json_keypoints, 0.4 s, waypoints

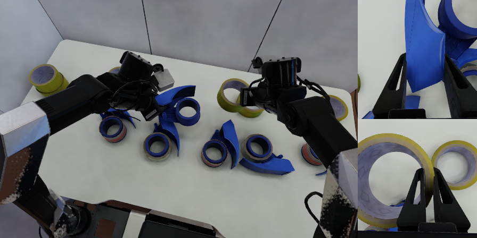R 457 -116 153, 62 28 -73, 33 -94 -7, 12. L 371 135 137, 47 -35 -81, -74 -66 -14, 39. Camera 77 8 690, 41 10 -91, 23 -97 0
{"right": {"points": [382.1, -148.7, 241.2, 451.5, -100.6, 154.4, 462.2, -130.8, 152.2]}, "left": {"points": [314.4, 177.7, 234.2, 349.2, 115.7, 133.1, 392.9, 154.7, 141.5]}}

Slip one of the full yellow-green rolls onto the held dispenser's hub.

{"right": {"points": [347.1, -98.0, 265.5, 417.4, -45.6, 182.9, 425.4, -63.8, 180.7]}, "left": {"points": [314.7, 177.7, 234.3, 363.6, 128.4, 135.9, 378.8, 141.9, 138.8]}}
